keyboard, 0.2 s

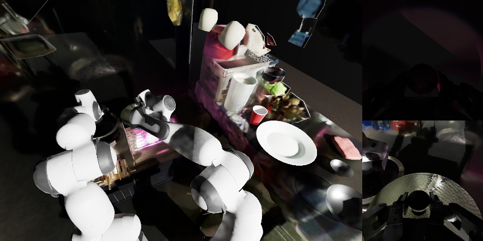R -247 651 734, -64 57 51, 62 0 78, 32. L -489 829 691, 0 100 0, 83 0 -55, 46. Camera 1114, 2 71 71, 100 -3 0

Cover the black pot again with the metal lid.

R> x32 L> x40
